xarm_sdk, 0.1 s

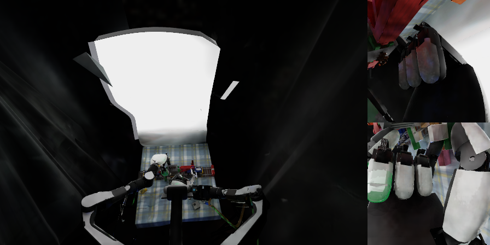R 438 -7 34, 33 3 -94, -3 -100 -4, 14, tips 53 98 63, 60 59 68, 27 85 -6, 44 78 -15, 57 75 -29. L 495 68 81, 2 -76 -64, 100 2 1, 43, tips 37 -107 73, 41 -40 80, 19 -77 4, 34 -75 -9, 48 -74 -22. Camera -47 -45 1183, 64 0 -77, -3 -100 -3
right.set_servo_cartesian([437.5, -7.2, 34.1, -177.4, -19.1, -2.5])
right.set_gripper_position(125)
right.move_thumb(53.3, 97.6, 63.2)
right.move_index(59.6, 59.2, 67.8)
right.move_middle(27.3, 84.9, -5.9)
right.move_ring(44.1, 78.3, -15.1)
right.move_little(57.3, 75.4, -29.1)
left.set_servo_cartesian([494.5, 67.8, 80.8, 179.5, 49.9, 90.8])
left.set_gripper_position(389)
left.move_thumb(36.9, -106.6, 73.5)
left.move_index(41.3, -40.4, 80.5)
left.move_middle(19.3, -76.6, 3.8)
left.move_ring(34.3, -75.4, -8.6)
left.move_little(48.1, -74.3, -22.3)

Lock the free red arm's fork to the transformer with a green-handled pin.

right.set_servo_cartesian([436.5, -10.0, 34.0, -178.4, -19.7, -3.4])
right.set_gripper_position(0)
right.move_thumb(53.3, 97.8, 63.1)
right.move_index(59.6, 59.1, 67.9)
right.move_middle(27.3, 84.9, -6.0)
left.set_servo_cartesian([494.3, 66.6, 80.9, 180.2, 50.3, 90.7])
left.set_gripper_position(252)
